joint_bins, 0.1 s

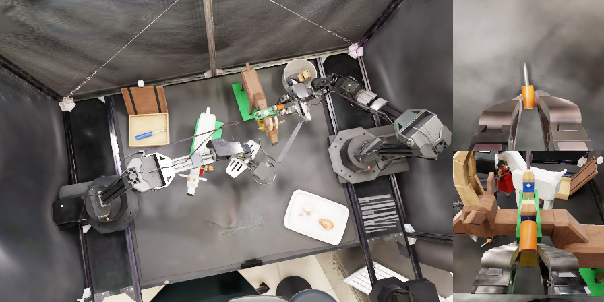R joints -60 -12 46 73 58 -112, 186 -167 193, -13 86 -49, 99 15 -2, 14. L joints 9 38 -10 -9 57 61, 50 -46 18, -14 -9 -99, -64 77 2, 12. Camera -89 61 1346, 15 -4 -99, -19 -98 1

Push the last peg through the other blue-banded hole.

128 128 128 128 128 128 13 127 122 130 132 128 119 0
